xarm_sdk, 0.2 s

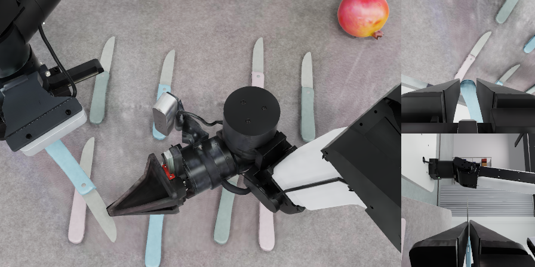R 174 68 130, -45 89 -2, 0 2 100, 1. L 265 156 138, -15 -9 -99, 45 -89 1, 20. Camera 2 -15 723, 41 -2 -91, -1 -100 2
right.set_servo_cartesian([174.5, 68.3, 129.8, 91.1, -0.5, -153.2])
right.set_gripper_position(13)
left.set_servo_cartesian([265.5, 155.5, 137.5, 179.4, 9.8, 26.4])
left.set_gripper_position(181)

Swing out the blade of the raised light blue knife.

right.set_servo_cartesian([171.9, 70.4, 127.9, 91.0, -1.0, -151.5])
right.set_gripper_position(0)
left.set_servo_cartesian([262.9, 157.0, 136.8, 180.1, 10.0, 24.5])
left.set_gripper_position(0)
